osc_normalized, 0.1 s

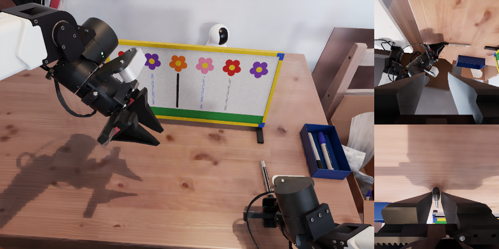R 262 -211 13, 64 2 -77, -4 100 0, 14. L 288 52 218, -17 -73 -67, 98 -8 -17, 33. Camera 2 -11 586, 65 1 -76, 5 -100 3

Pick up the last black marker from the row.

[-0.008, -0.001, 0.063, -0.002, 0.009, 0.036, 1.00, 0.000, 0.000, 0.000, 0.000, 0.000, 0.000, 0.23]
